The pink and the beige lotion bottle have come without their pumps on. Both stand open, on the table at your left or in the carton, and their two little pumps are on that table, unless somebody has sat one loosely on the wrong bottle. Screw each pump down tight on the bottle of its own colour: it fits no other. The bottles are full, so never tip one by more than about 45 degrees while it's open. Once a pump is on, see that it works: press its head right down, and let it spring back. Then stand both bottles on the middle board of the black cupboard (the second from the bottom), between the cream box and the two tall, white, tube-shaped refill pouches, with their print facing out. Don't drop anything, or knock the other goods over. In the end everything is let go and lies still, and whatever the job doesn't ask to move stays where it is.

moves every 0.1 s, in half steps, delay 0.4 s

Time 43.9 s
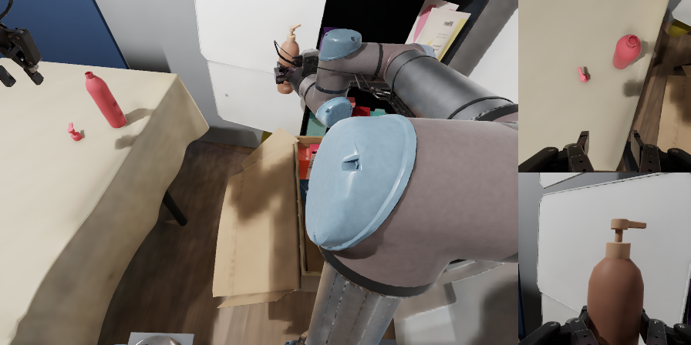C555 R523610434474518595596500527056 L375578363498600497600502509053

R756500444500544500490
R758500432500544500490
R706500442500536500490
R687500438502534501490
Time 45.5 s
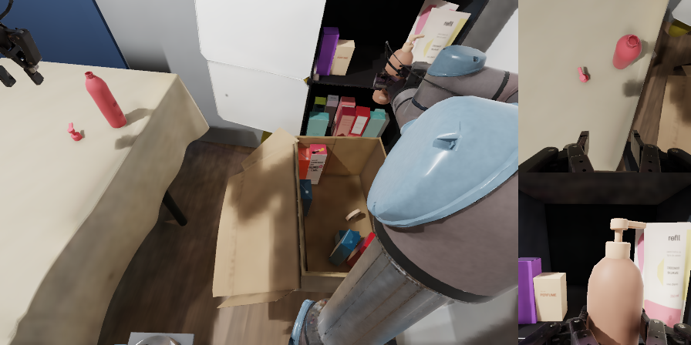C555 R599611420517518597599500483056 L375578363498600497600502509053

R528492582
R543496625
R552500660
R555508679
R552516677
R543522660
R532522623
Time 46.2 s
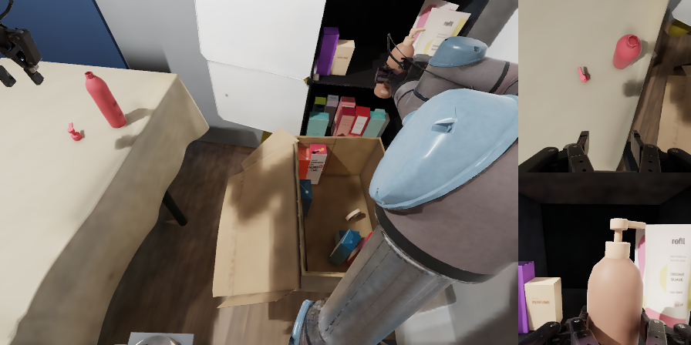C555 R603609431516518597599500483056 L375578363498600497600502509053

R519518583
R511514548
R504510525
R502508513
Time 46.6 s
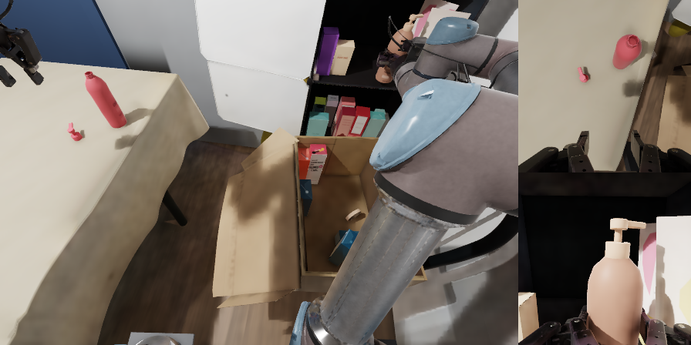C555 R608610449517518597599500483056 L375578363498600497600502509053

R499506506
R500506504
R499506502
R499504502
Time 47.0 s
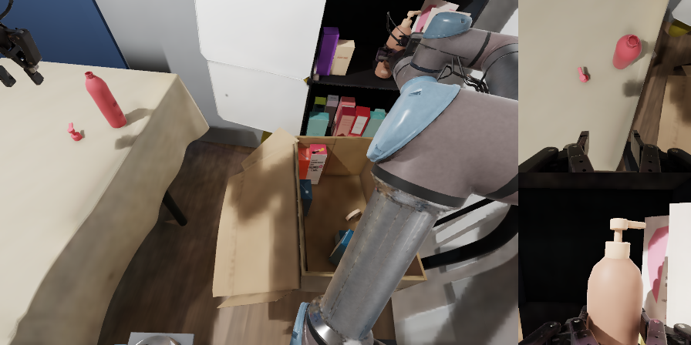C555 R610611456516518597599500483056 L375578363498600497600502509053

hold
hold
hold
hold
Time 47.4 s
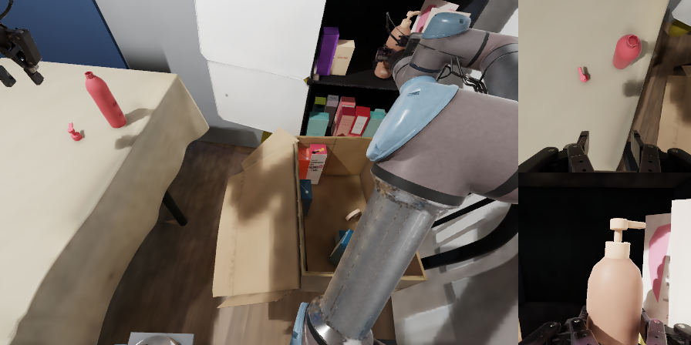C555 R610612457517518597599500483056 L375578363498600497600502509053

hold
R500500500
R500504500
R500506500
R501508498
R501510498
R501510498
R501512498
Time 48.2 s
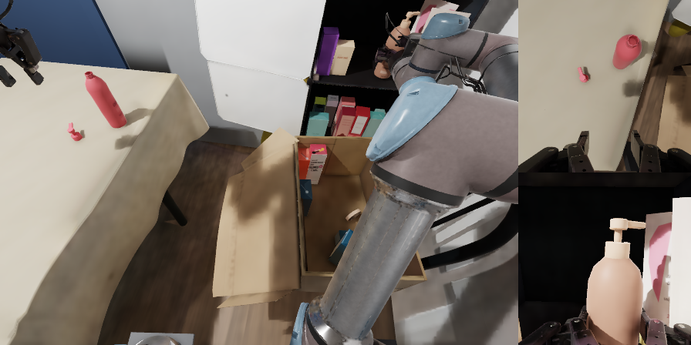C555 R610612457517518597599500483056 L375578363498600497600502509053

R500512500
R500512500
R500512500
R500512500
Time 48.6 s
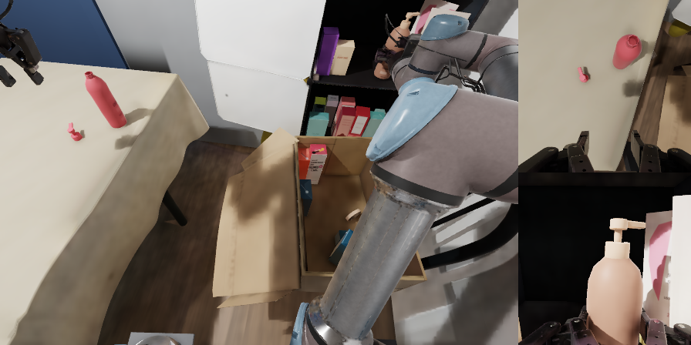C555 R610613457517518597599500483056 L375578363498600497600502509053

R501512498
R501512498
R501510498500500500515
R500508500500500500515
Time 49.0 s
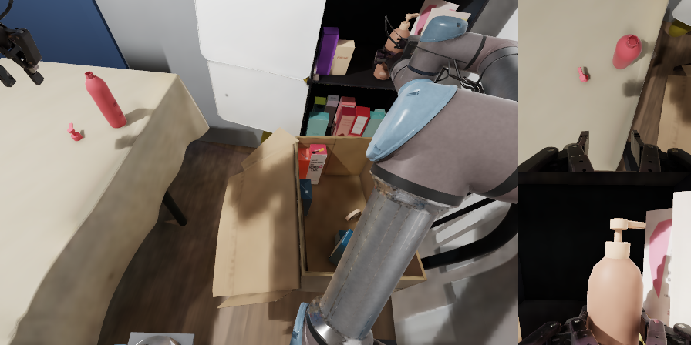C555 R610614457517517597599500483056 L375578363498600497600502509053

R500506500500500500515
R500506500500500500515
R501506498500500500510
R499506497
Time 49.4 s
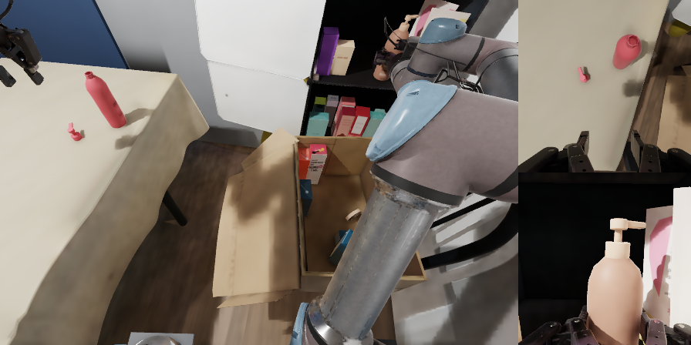C555 R610615457517517597599500483056 L375578363498600497600502509053

R499506497
R500502500
hold
hold
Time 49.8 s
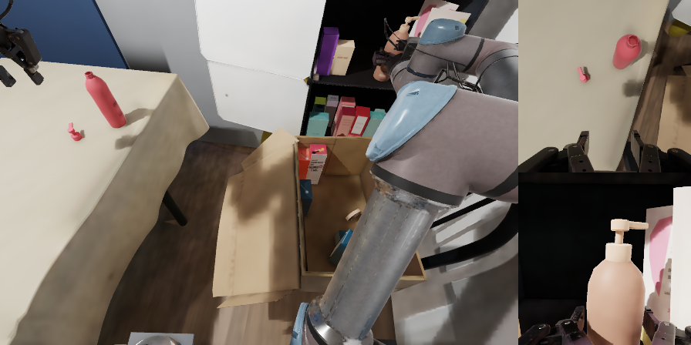C555 R610615457517517597599500483071 L375578363498600497600502509053

hold
hold
hold
hold
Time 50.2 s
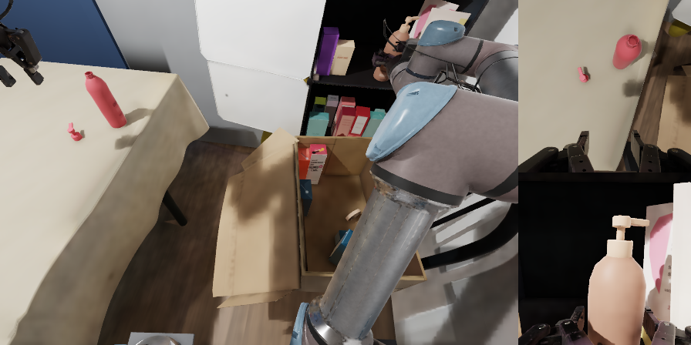C555 R610616457517517597599500483071 L375578363498600497600502509053

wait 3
R498500487
R496494456
R490490411
R481484366
R473488333
R467494327
R469498352
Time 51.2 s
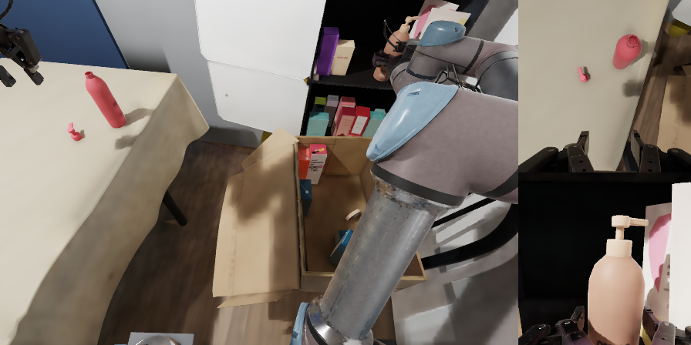C555 R610616455517517597599500483071 L375578363498600497600502509053

R476500395
R483500434
R491500464
R495498481
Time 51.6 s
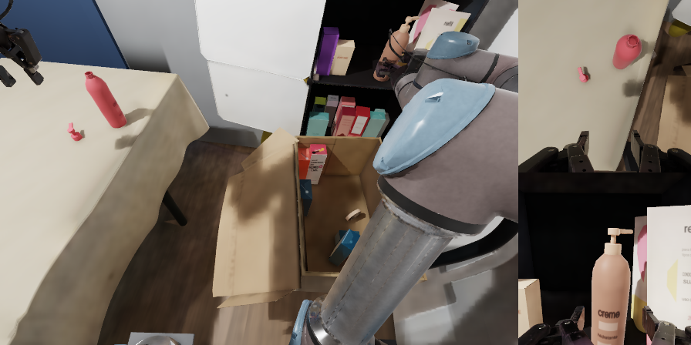C555 R607614436517517597599500483071 L375578363498600497600502509053

R498498492
R499498495
hold
hold
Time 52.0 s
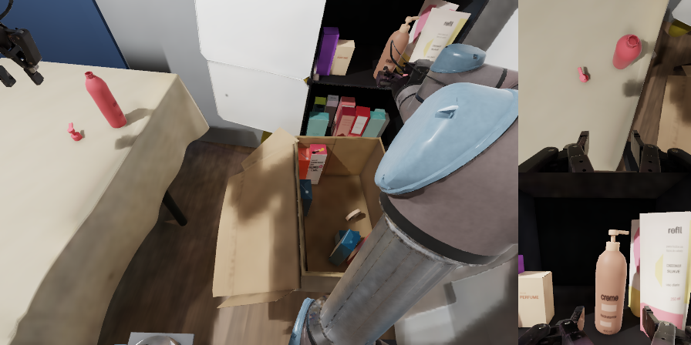C555 R605614428517517597599500483071 L375578363498600497600502509053

hold
hold
hold
hold
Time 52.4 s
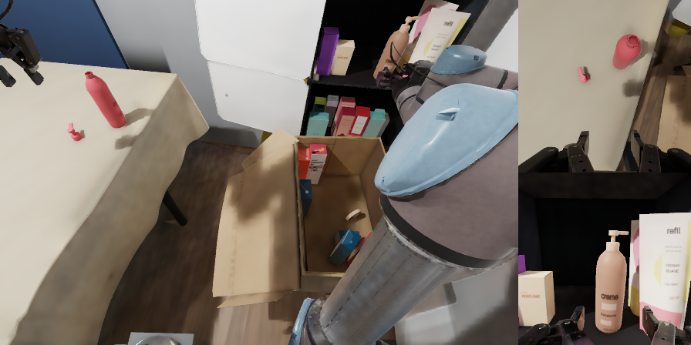C555 R605614427517517597599500483071 L375578363498600497600502509053

L490520513500494500500
L467572544501478498500
L433646582503456499500
L401722609505436499500
L416696592505444499500
L403726587505436499500
L406728570504438498500
L427680550503452499500
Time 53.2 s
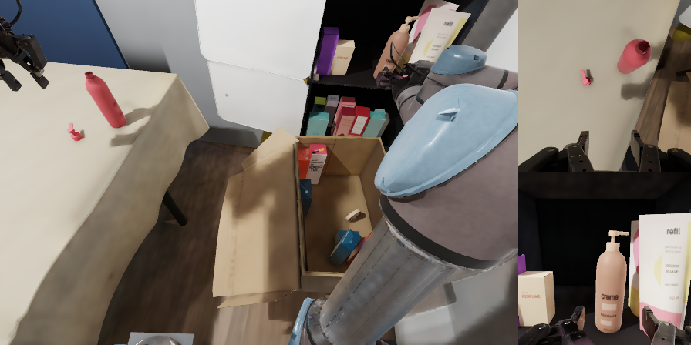C555 R605614427517517597599500483071 L370588369499600497598502521053

L439650536503460499500
L460596521501474498500
L477560512501484498500
L488534505500492500500
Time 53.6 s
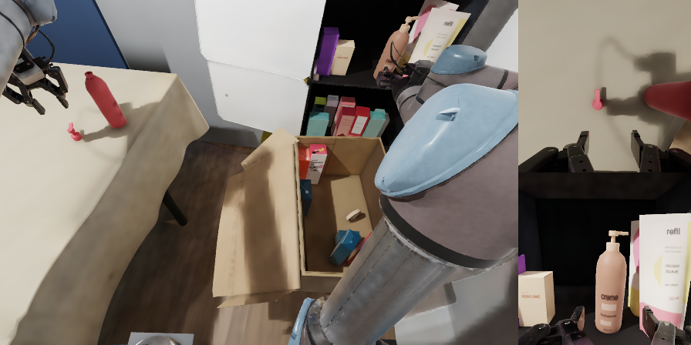C555 R605614427517517597599500483071 L360611379500600499591501542053

L495518501
L497510501
L497506501
L497504501
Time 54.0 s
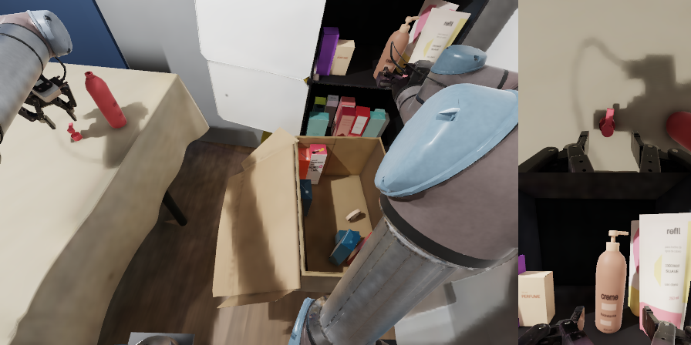C555 R605614427517517597599500483071 L354625382500600500584500554053

hold
hold
hold
hold
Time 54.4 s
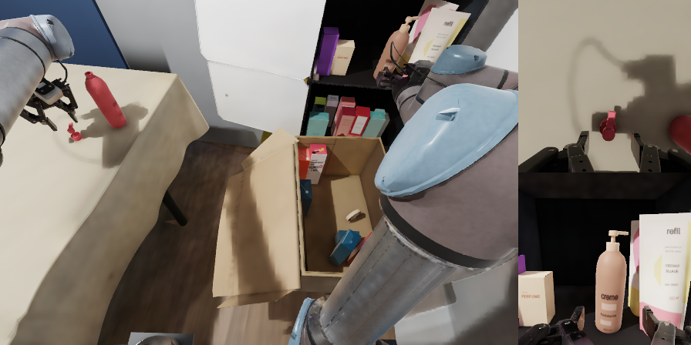C555 R605614427517517597599500483071 L354627382500600500584500555053

hold
L500508500
L500518500
L500526500
L500530500
L500530500
L500528500
L500524500
